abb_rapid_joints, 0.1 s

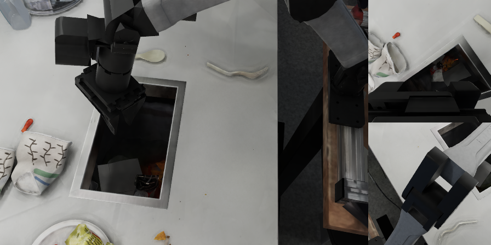R joints 20 131 113 -55 -2 55, 448 207 50, 26 13 -96, -54 -80 -26, 34. Camera 273 495 650, 8 -46 -88, -98 -18 0
MoveAbsJ [19.9,131.4,113.1,-55.0,-2.0,55.2], vmax, fine, tool0;
g_MoveTo 34.0;

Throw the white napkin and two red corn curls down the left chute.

MoveAbsJ [19.9,131.4,114.1,-55.4,-2.0,55.3], vmax, fine, tool0;
g_MoveTo 33.7;
